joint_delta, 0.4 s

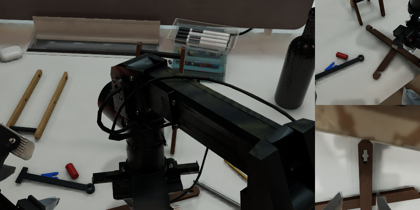R joints 40 135 123 -87 -5 -153, 307 -7 64, -21 -4 -98, -23 97 1, 36. L joints -32 50 36 -23 -3 0, 262 158 167, 69 -38 -62, -48 -88 -1, 88. Camera -28 -56 625, 72 7 -69, 10 -100 0

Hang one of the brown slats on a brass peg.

R500504501482499495499
